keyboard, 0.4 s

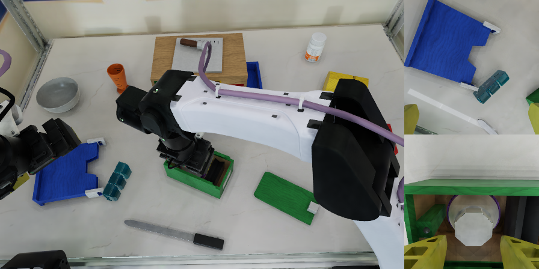R -53 550 287, 7 98 16, 91 0 -42, 43. L -303 439 237, -3 91 42, 82 -22 53, 92. Camera 619, -4 84 54, 100 5 0

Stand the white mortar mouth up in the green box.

R> d1 f10 w3
